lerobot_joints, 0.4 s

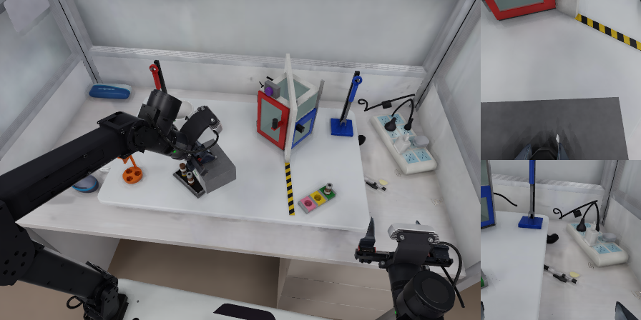R joints 6 1 0 -3 5 -6, 243 -293 102, 100 2 -9, 3 -99 10, 88. L joints -18 79 66 -38 18 24, 338 138 136, 44 -48 -76, -74 -67 0, 17. Camera -110 -37 710, 61 13 -78, 18 -98 -2
{"right_j1.pos": 6.2, "right_j2.pos": 1.1, "right_j3.pos": 0.5, "right_j4.pos": -2.9, "right_j5.pos": 4.9, "right_j6.pos": -5.8, "right_grip.pos": 100, "left_j1.pos": -18.3, "left_j2.pos": 79.0, "left_j3.pos": 66.0, "left_j4.pos": -37.7, "left_j5.pos": 18.2, "left_j6.pos": 23.7, "left_grip.pos": 19}

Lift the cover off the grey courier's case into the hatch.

{"right_j1.pos": 6.2, "right_j2.pos": 1.1, "right_j3.pos": 0.5, "right_j4.pos": -2.9, "right_j5.pos": 4.9, "right_j6.pos": -5.8, "right_grip.pos": 100, "left_j1.pos": -25.8, "left_j2.pos": 83.0, "left_j3.pos": 70.6, "left_j4.pos": -39.9, "left_j5.pos": 22.1, "left_j6.pos": 29.6, "left_grip.pos": 0}
